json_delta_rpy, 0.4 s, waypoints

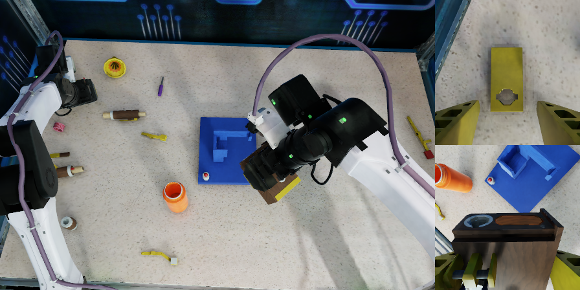R 289 -62 197, 10 32 -94, 68 -71 -17, 76. L 546 442 27, 48 17 -86, 34 -94 1, 57. Camera 34 34 826, 43 1 -90, 4 -100 1

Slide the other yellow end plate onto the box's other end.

{"right": {"position": {"x": -0.3, "y": -0.5, "z": -0.1}, "rotation": {"roll": -0.2, "pitch": 0.1, "yaw": 0.1}, "grip": 0.38}, "left": {"position": {"x": 0.6, "y": 2.1, "z": -13.6}, "rotation": {"roll": -0.3, "pitch": 0.7, "yaw": 0.2}, "grip": 0.62}}
